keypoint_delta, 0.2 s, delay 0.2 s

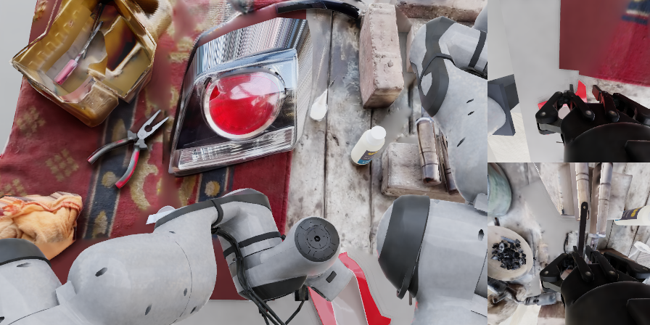R 438 1033 483, 0 100 -6, -100 0 0, 28. L 107 1120 139, 0 100 -1, -3 1 100, 53. Camera 1148, 0 95 32, 100 0 0

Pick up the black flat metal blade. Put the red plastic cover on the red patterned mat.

R498510496505499498496499500 L500512499501499497501500506
